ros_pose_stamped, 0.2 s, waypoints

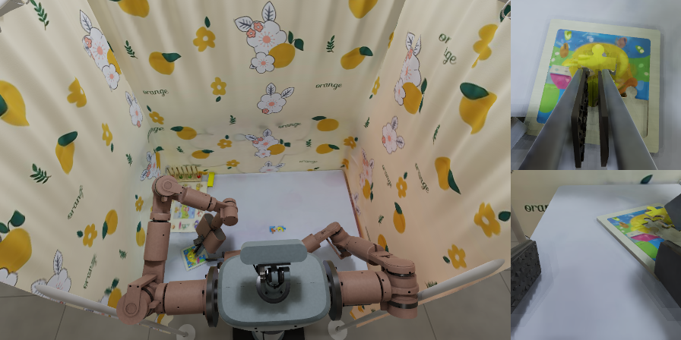R 178 265 20, 6 95 -32, 100 -7 0, 82. L 260 314 34, -32 53 -79, 86 50 -1, 6. Camera -164 35 1288, 57 -1 -82, -5 -100 -3
right_pose: {position: {x: 0.1779, y: 0.2654, z: 0.0204}, orientation: {x: -0.594, y: -0.552, z: -0.426, w: 0.400}}
right_gripper: {position: 0.0818}
left_pose: {position: {x: 0.2603, y: 0.3139, z: 0.0345}, orientation: {x: -0.472, y: -0.819, z: -0.159, w: 0.285}}
left_gripper: {position: 0.0061}

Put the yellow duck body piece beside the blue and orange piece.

right_pose: {position: {x: 0.1780, y: 0.2654, z: 0.0204}, orientation: {x: -0.594, y: -0.553, z: -0.426, w: 0.400}}
left_pose: {position: {x: 0.2730, y: 0.2904, z: 0.0553}, orientation: {x: -0.408, y: -0.853, z: -0.136, w: 0.296}}
left_gripper: {position: 0.0018}
